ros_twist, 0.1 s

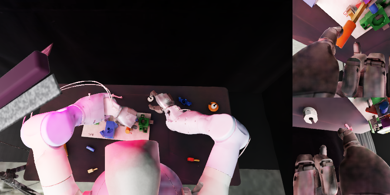R 540 -79 100, 35 46 -81, -94 19 -30, 45, tips -55 -62 201, -52 -116 202, -28 -74 101, -8 -76 93, 11 -84 84. L 388 51 150, 12 -1 -99, -13 -99 -1, 37, tips -50 72 196, -48 119 196, -28 79 96, -7 80 91, 12 87 82. Camera 74 -35 1201, 41 -1 -91, -3 -100 0

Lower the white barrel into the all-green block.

right_twist: {linear: {x: 0.142, y: -0.042, z: -0.124}, angular: {x: -0.01, y: -0.28, z: -0.02}}
right_gripper: {position: 0.048}
right_thumb: {thumb_x: 0.000, thumb_y: 0.000, thumb_z: 0.000}
right_index: {index_x: 0.000, index_y: 0.000, index_z: 0.000}
right_middle: {middle_x: 0.000, middle_y: 0.000, middle_z: 0.000}
right_ring: {ring_x: 0.000, ring_y: 0.000, ring_z: 0.000}
right_little: {little_x: 0.000, little_y: 0.000, little_z: 0.000}
left_twist: {linear: {x: 0.013, y: 0.000, z: 0.022}, angular: {x: 0.00, y: 0.00, z: 0.00}}
left_gripper: {position: 0.039}
left_thumb: {thumb_x: 0.000, thumb_y: 0.000, thumb_z: 0.000}
left_index: {index_x: 0.000, index_y: 0.000, index_z: 0.000}
left_middle: {middle_x: 0.000, middle_y: 0.000, middle_z: 0.000}
left_ring: {ring_x: 0.000, ring_y: 0.000, ring_z: 0.000}
left_little: {little_x: 0.000, little_y: 0.000, little_z: 0.000}
